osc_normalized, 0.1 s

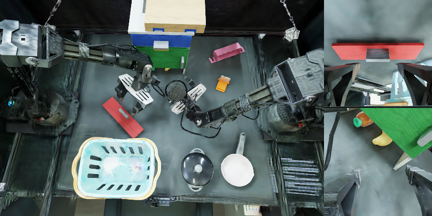R 121 -49 61, 85 36 -38, 51 -70 49, 64. L 8 157 71, -37 37 -85, -70 -71 0, 63. Camera -244 3 777, 34 2 -94, 3 -100 -1

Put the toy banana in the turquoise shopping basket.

[0.036, 0.022, -0.020, 0.076, -0.014, -0.077, -1.00, -0.001, 0.065, 0.058, -0.014, 0.010, 0.016, -1.00]
